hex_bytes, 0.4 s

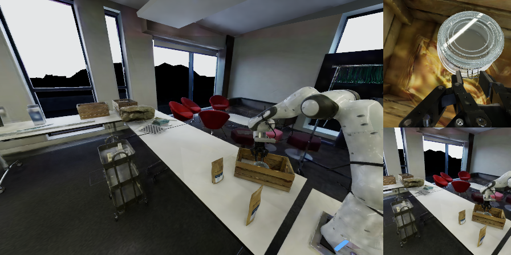R 527 601 835, -5 88 -46, -99 3 16, 32. Camera 703, 0 37 93, 100 -1 0

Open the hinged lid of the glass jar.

7FC7F380B809801800A2D
